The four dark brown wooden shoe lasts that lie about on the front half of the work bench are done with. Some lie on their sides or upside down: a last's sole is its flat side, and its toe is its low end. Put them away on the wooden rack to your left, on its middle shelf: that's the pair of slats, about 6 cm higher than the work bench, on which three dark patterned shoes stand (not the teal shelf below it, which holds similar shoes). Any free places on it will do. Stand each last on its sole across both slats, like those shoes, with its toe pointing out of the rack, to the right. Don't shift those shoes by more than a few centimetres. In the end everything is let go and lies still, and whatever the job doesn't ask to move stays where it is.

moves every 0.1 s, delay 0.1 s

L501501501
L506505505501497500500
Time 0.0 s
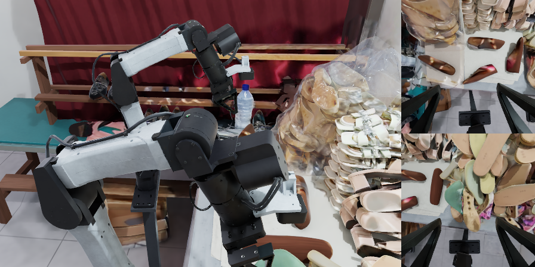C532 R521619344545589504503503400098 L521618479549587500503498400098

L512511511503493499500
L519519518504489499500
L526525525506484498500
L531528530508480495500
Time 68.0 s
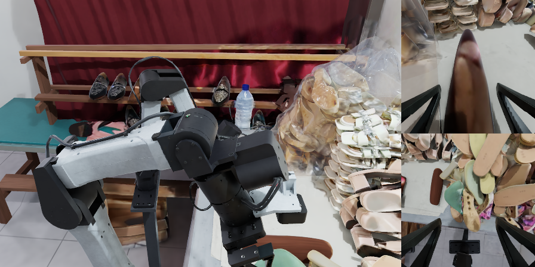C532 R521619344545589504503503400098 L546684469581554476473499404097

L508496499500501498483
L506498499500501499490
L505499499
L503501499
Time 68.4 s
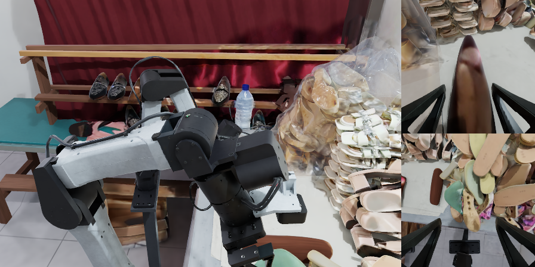C532 R521619344545589504503503400098 L548683469582552476472500404080

L501501499
L501501499500500500460
L501500499500500500460
L501500501500499500460
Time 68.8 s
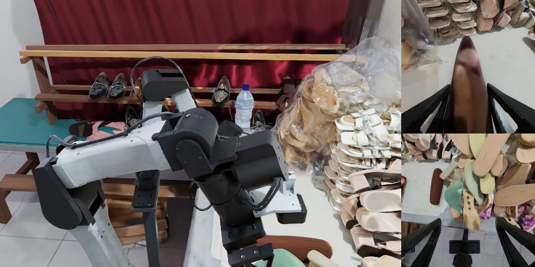C532 R521619344545589504503503400098 L548683469582552475471499404063

L500500501500499500460
L500500501500499500460
L493488501
L485477501
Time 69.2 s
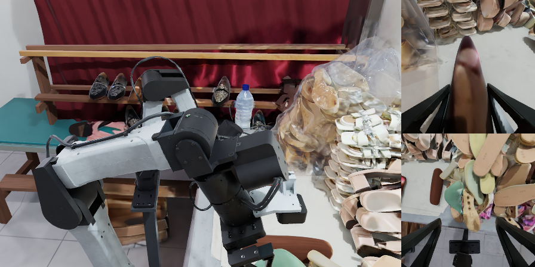C532 R521619344545589504503503400098 L548683469582552475471499404064

L474463501
L468451500
L467444500500500497490
L467445501
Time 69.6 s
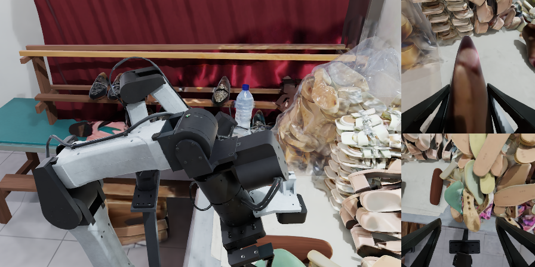C532 R521619344545589504503503400098 L540671468582552476472500404064

L470453499
L475456497
L487465497499503499490
L494474498500503497490
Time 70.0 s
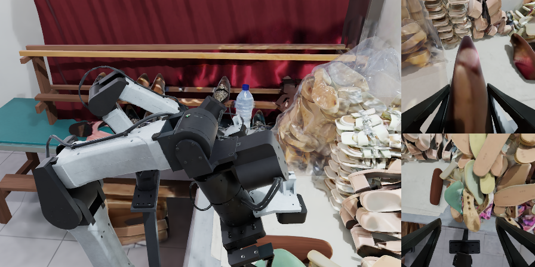C532 R521619344545589504503503400098 L532661468580555477474498404064

L499482499500502496490
L501483499500502494490
L504479500500502492490
L505477500501502491490
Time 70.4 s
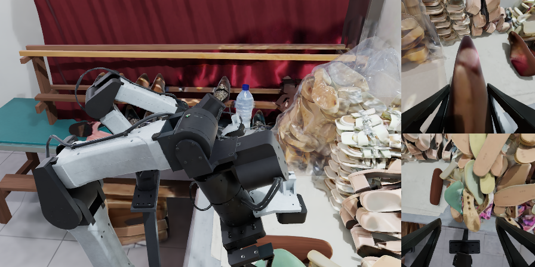C532 R521619344545589504503503400098 L529661468578558476473496404064

L506478500501502491490
L506481500501501492490
L506486500501501494490
L504491501501500496490
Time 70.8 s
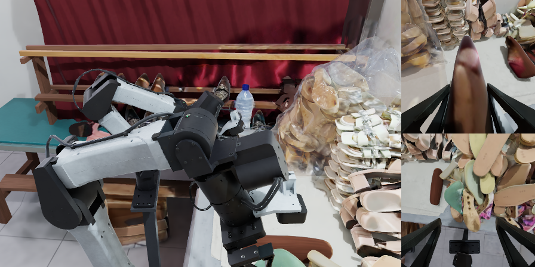C532 R521619344545589504503503400098 L530658468580554475472498404064

L503495501
L502497501
L501499501
hold
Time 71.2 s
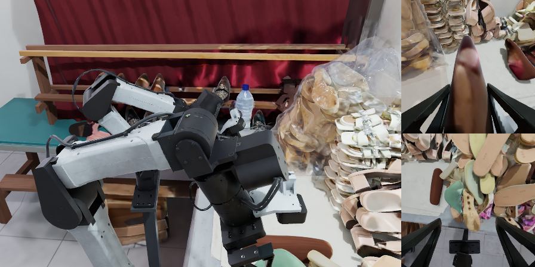C532 R521619344545589504503503400098 L531656468582552475471499404064

hold
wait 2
L501500505500498501490
L505500518500493500490
L509499538500485500490
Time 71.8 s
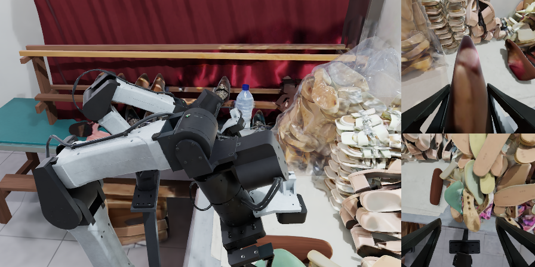C532 R521619344545589504503503400098 L531655469582551476473500404064

L512500560501477500490
L512501582501469500490
L506501602501461500490
L496500619501456499490
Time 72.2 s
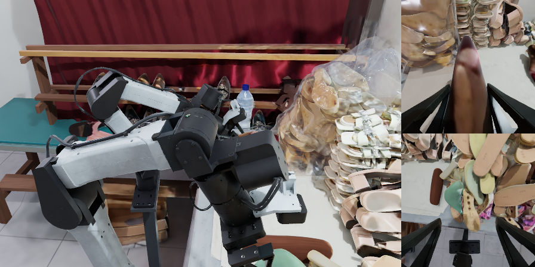C532 R521619344545589504503503400098 L534655487586551495495500400064

L482499630502451497490
L466499635503449496490
L448500635504447496490
L430500631504447495490
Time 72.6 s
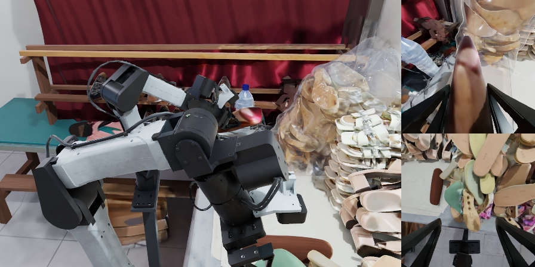C532 R521619344545589504503503400098 L526656528578550538544501410064

L416499622505448495490
L406499609506450495490
L402499592506453495490
L406499573506458495490
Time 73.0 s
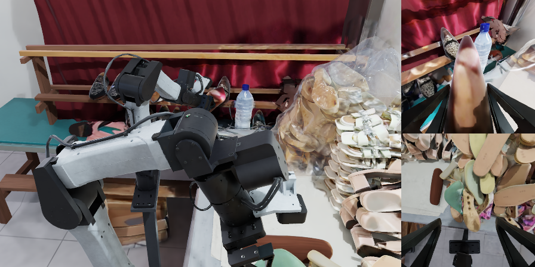C532 R521619344545589504503503400098 L499657566548546574584501445064

L415500556506464496490
L431499540506471497490
L454499526505480498490
L475498514504488499490
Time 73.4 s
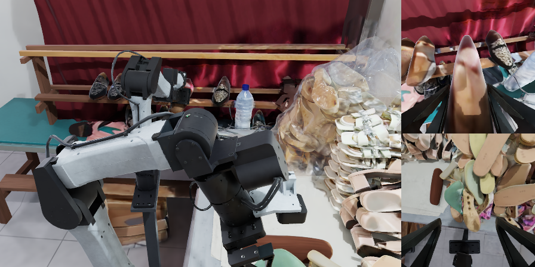C532 R521619344545589504503503400098 L471658584519542589598500480064

L489498508503493499490
L495499505502495499490
L496500505501496500490
L497501504501496500490
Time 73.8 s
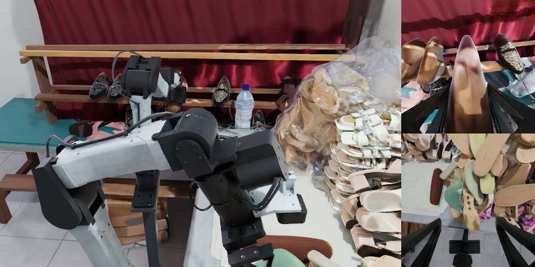C532 R521619344545589504503503400098 L469657584517540590598499482064

L497502504501496500490
L497503503500497500490
L497503502
L498501501
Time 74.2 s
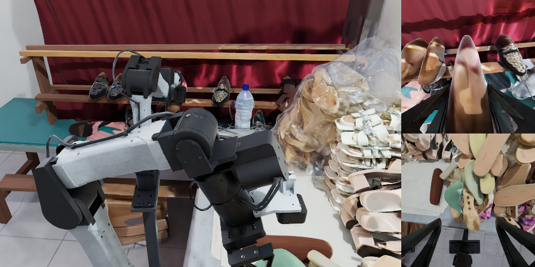C532 R521619344545589504503503400098 L468658585515540591599499485064

hold
hold
hold
hold
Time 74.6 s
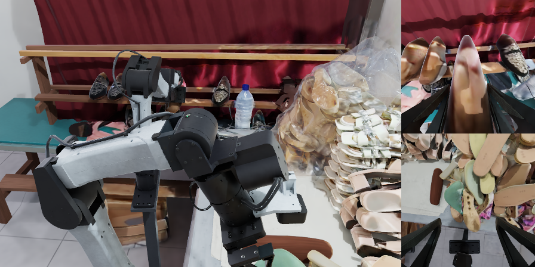C532 R521619344545589504503503400098 L468657586514540591599499485064

hold
L499504514500499500490
L497507529500498500490
L497508531
L496509533500497500490
L493508534501497500490
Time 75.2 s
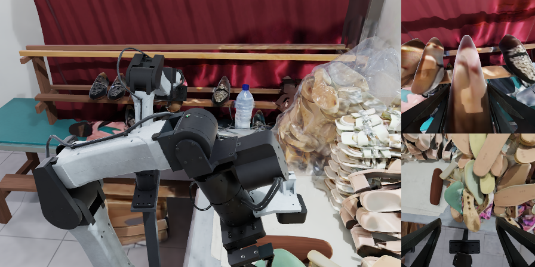C532 R521619344545589504503503400098 L469660594513540591599499486064

L491508541501496500490
L491507530501497500490
L492507529499497500490
L494507531
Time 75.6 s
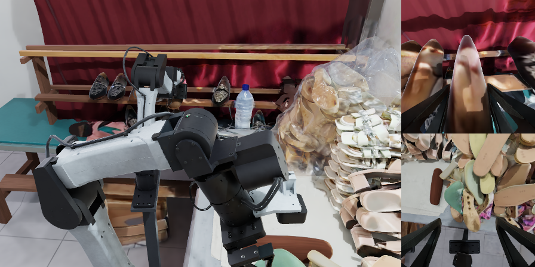C532 R521619344545589504503503400098 L467663606511539591599499488064

L496507531
L497511531496498501490
L497516530493498501490
L498518531491499501490
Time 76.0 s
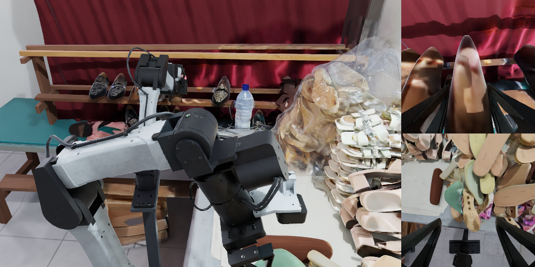C532 R521619344545589504503503400098 L468662620510536593599500490064

L498520527490499501490
L496522517489499501490
L496524510488499501490
L495523503488499501490
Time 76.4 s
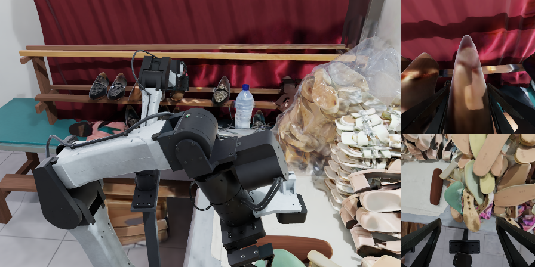C532 R521619344545589504503503400098 L469663629510539592599500490064

L495521499489499501490
L494518496491499501490
L494515495493499501490
L494513496494500501518
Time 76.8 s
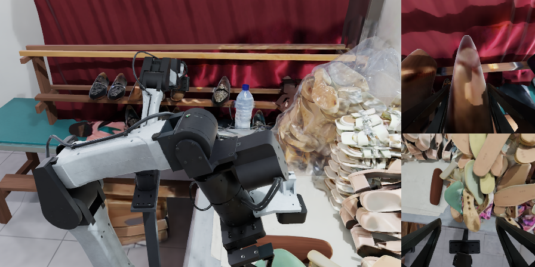C532 R521619344545589504503503400098 L469666630509544590599499490064

L495511496495500501518
L495511497495500501516
L495521492493500501500
L495520492493500501500
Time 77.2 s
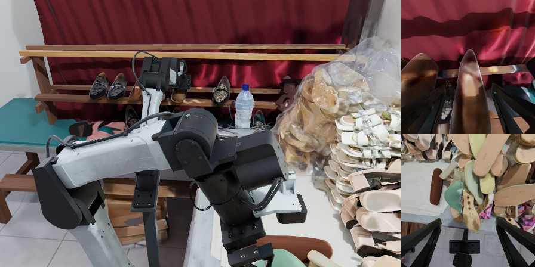C532 R521619344545589504503503400098 L468663631509541591600499490080

L496520492493500501500
L499516482494500501500
L501511471495501501500
L500503459497501500500
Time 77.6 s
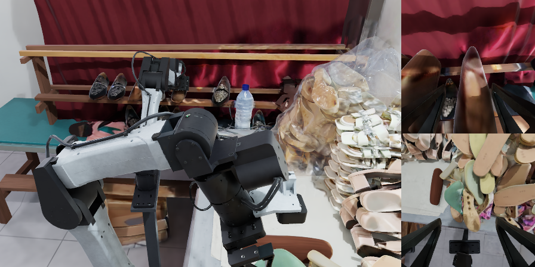C532 R521619344545589504503503400098 L466667629508545589600499491080

L500484456502501500500
L501473465506500500500
L501469467508500499500
L501473465508500500500
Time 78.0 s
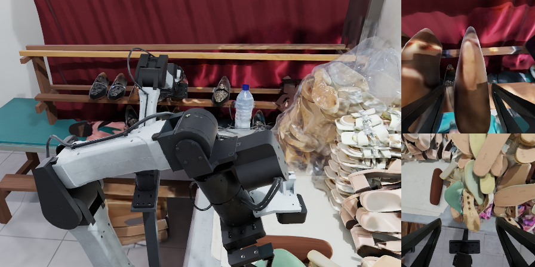C532 R521619344545589504503503400098 L465667614508548588600499491080

L500480461506500500500
L500479460505500500506
L499476461506500500506
L500476463505500500500
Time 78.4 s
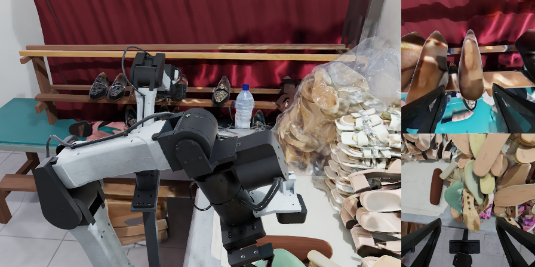C532 R521619344545589504503503400098 L463663601508546588600499491085

L500468462505500500507
L501462460504500500507
L501460460502500500509
L501464462500500500506
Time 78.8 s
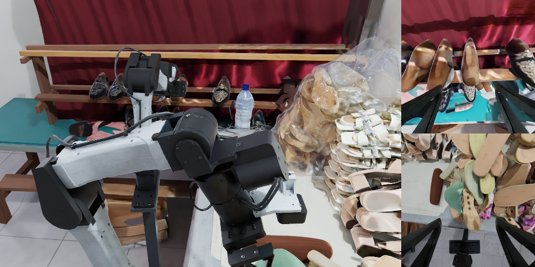C532 R521619344545589504503503400098 L462652591508541591600499491093

L502485473497500501500
L502506482494500501500
L503520489492500501500
L503522491493500501500
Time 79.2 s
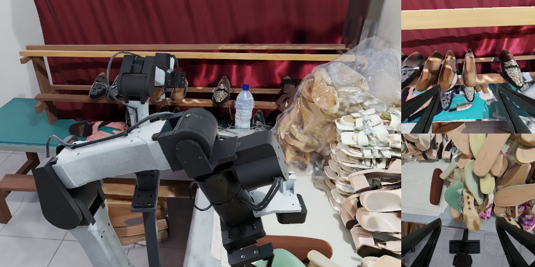C532 R521619344545589504503503400098 L462641585508537593600499491097

L503517493494500501500
L503515493495500501500
L503511495496500500500
L501506497
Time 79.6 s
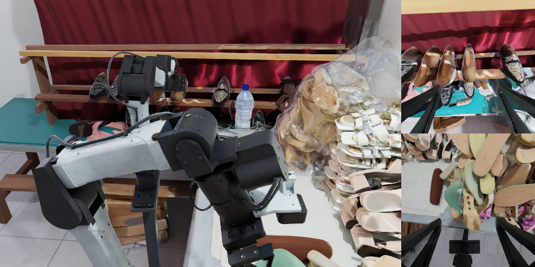C532 R521619344545589504503503400098 L463644584508541591600500491097

L500502499
hold
hold
hold
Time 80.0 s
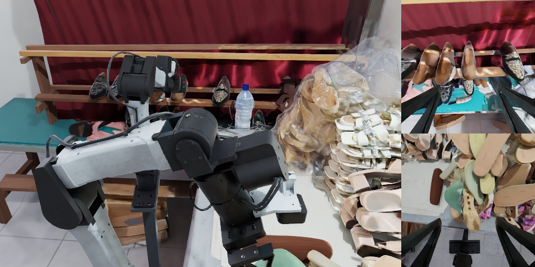C532 R521619344545589504503503400098 L463646583508543590600500492097

L514492497499505500500
L527484495497509500500
L525483496498508500500
L532469492498511500500
L540462486497514499500
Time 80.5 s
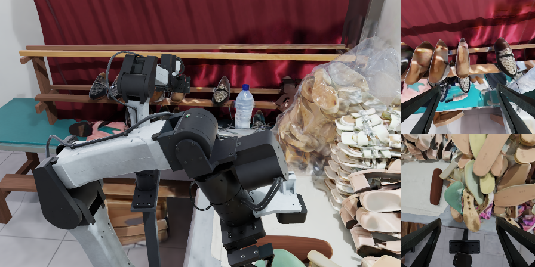C532 R521619344545589504503503400098 L469646582512547587599500486097

L550455475495519499500
L556451467494522499500
L546459463493520500500
L537469463492517501500
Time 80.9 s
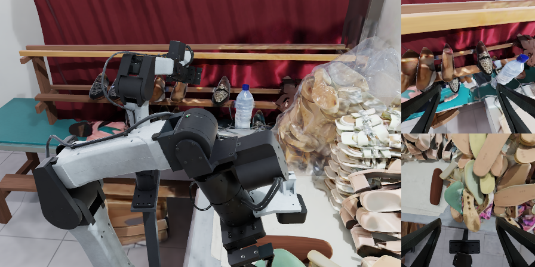C532 R521619344545589504503503400098 L486631575529550581595497468097

L530477464491515501500
L521484472493512501500
L519481470494512501500
L519477467495513501500
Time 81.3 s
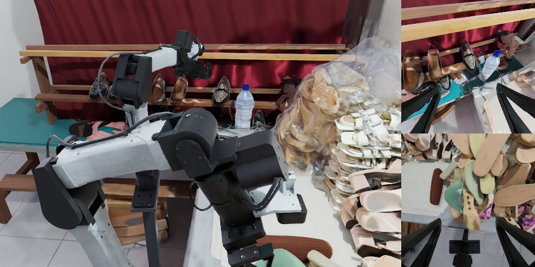C532 R521619344545589504503503400098 L494627567537557573591495458097

L524470462496514500500
L519472469498512499500
L518475467497513499500
L519480465495514500500
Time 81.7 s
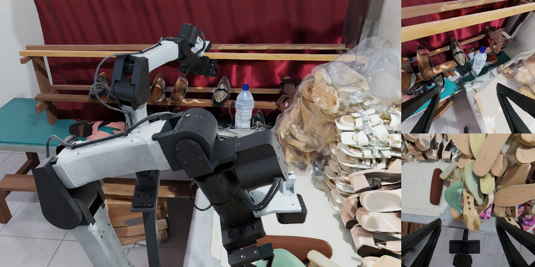C532 R521619344545589504503503400098 L501621558545560566585493448097

L522479461494515501500
L528480459494517500500
L530485459493518501500
L528492463493517501500
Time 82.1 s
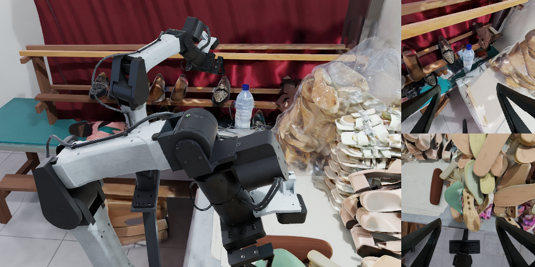C532 R521619344545589504503503400098 L508616548552564557579491439097

L530498465492518502500
L532503467491518502500
L533504468491518502500
L533503466491519502500
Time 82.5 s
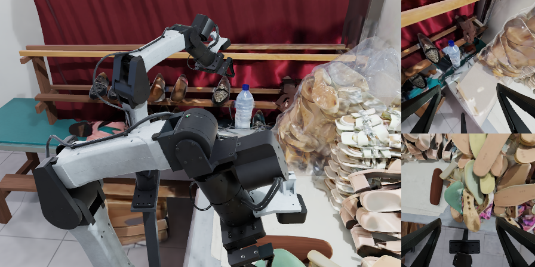C532 R521619344545589504503503400098 L517616538558569543568487428097

L533501464492519502500
L532500464492518502500
L530501462492518502500
L528502461491518502500
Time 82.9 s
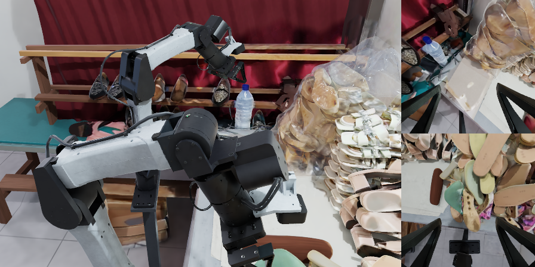C532 R521619344545589504503503400098 L529617527563574525554483418097

L526502460491518502500
L524501458491519502500
L523501456491519502500
L522501454491519503500
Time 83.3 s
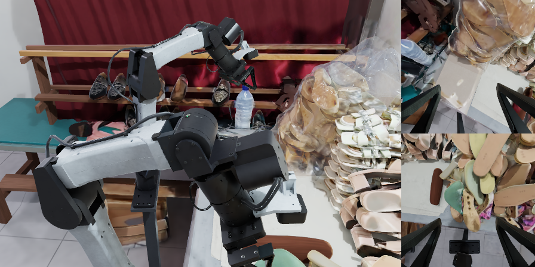C532 R521619344545589504503503400098 L537619516563577511542478412097

L519501453491519503500
L517501452491518503500
L514502451491518503500
L509500465493513502500
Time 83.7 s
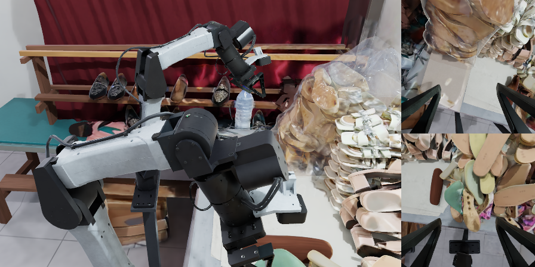C532 R521619344545589504503503400098 L543620502561579495527473408097

L508500464493514502500
L507500461492514503500
L509500454492517503500
L507500462493514503500
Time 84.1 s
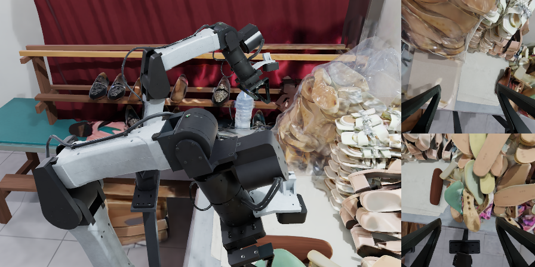C532 R521619344545589504503503400098 L547621490556581482515468406097

L505501462492514503500
L504501461492514504500
L505501454491516504500
L504501463492513503500
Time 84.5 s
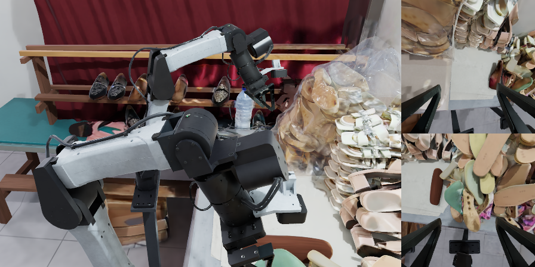C532 R521619344545589504503503400098 L550622478550582471505464407097

L504504463492513504500
L505506462492513504500
L509508457492515505500
L511512452491515506500
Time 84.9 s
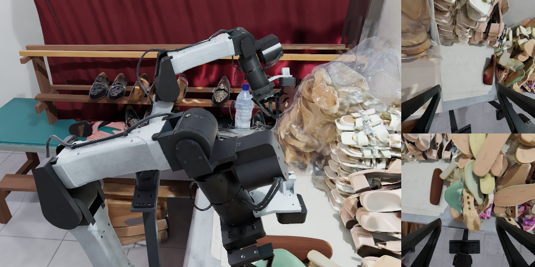C532 R521619344545589504503503400098 L552624469543582463497460408097

L512515454491515506500
L512517457491513506500
L508511470493509504500
L507511469493509504500
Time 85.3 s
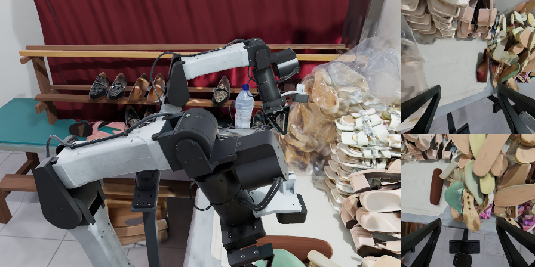C532 R521619344545589504503503400098 L557631454531583453487455412097

L508512467493509504500
L511516462492510505500
L508514467493509505500
L507516466493509505500
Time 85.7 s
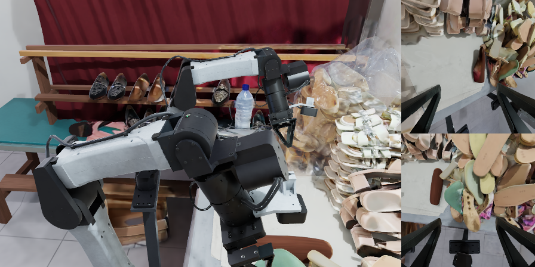C532 R521619344545589504503503400098 L559635446524582449482452414097

L505515466493508505500
L505517460492509506500
L505514466493508505500
L504516466493508505500
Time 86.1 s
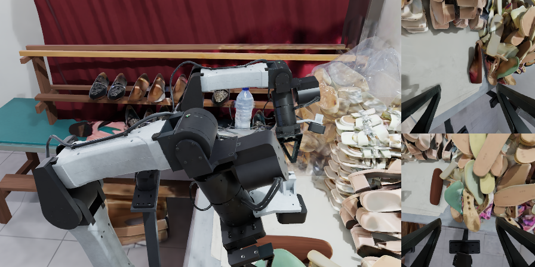C532 R521619344545589504503503400098 L561643435514582444477448418097

L502517466493507506500
L501519461493508506500
L501515468493507505500
L499516466493507505500
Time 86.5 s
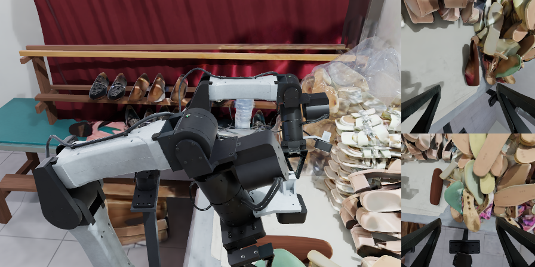C532 R521619344545589504503503400098 L562650425506581442474445421097

L499515468493507505500
L499514468493506505500
L500514471494506505500
L497512475494505505500
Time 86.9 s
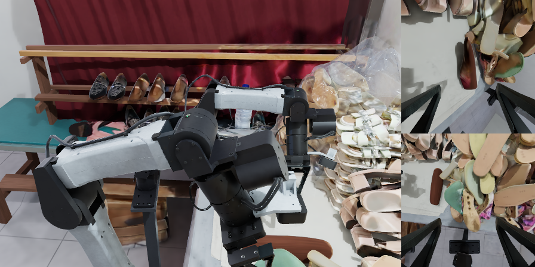C532 R521619344545589504503503400098 L561654418500580440471443423097

L497508479495504504500
L495506484495503505500
L497506486495503504500
L497506486495502504500
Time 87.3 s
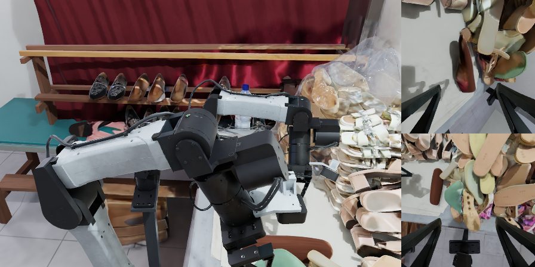C532 R521619344545589504503503400098 L561658412496580440469441425097

L497506487495502504500
L497505487495502504500
L496507487495503505500
L497507489496502505500
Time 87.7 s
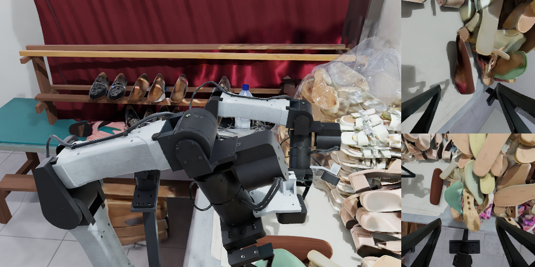C532 R521619344545589504503503400098 L561659410495579439469441426097

L497504491496502504500
L496501493496501504500
L496499494496501504500
L497499495496501504500
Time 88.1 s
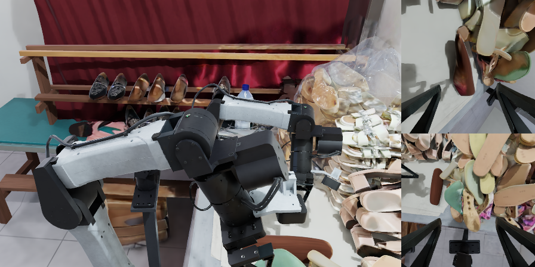C532 R521619344545589504503503400098 L561660409494579439469441426097

L497499495496501503500
L496501496496501504500
L495502498498501503500
L496503499
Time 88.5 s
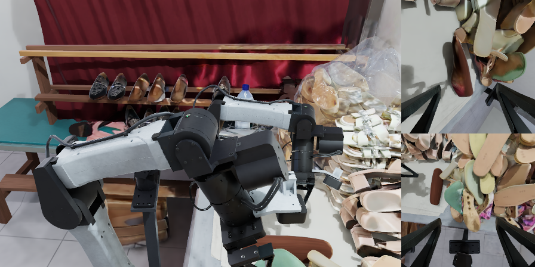C532 R521619344545589504503503400098 L561660407492577436469437428097

L498502500
L499502501
L499502501
L499502501
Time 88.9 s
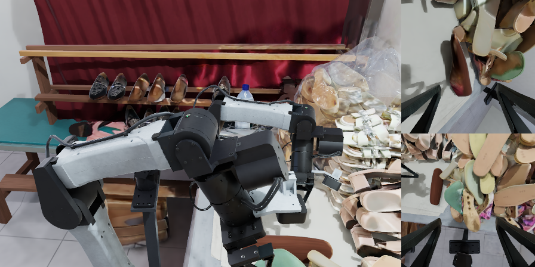C532 R521619344545589504503503400098 L560660407492576436470437429097

L500502501
hold
hold
hold
